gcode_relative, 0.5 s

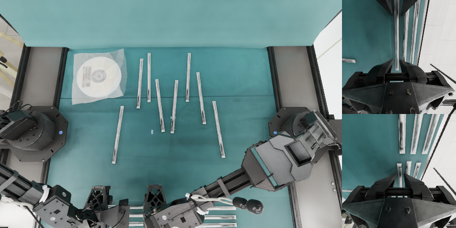R -246 53 15, 2 19 -98, -100 0 -2, 21. L -246 188 21, 2 -19 -98, -100 -1 -2, 20. Camera -156 -16 796, 29 1 -96, 1 -100 -1

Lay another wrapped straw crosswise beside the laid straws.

T1 G91 G1 X15.6 Y-30.1 Z18.4 A0.9 B0.1 C-10.2 S27.0
T2 G91 G1 X39.0 Y-31.2 Z17.7 A0.7 B-2.4 C-10.1 S21.3
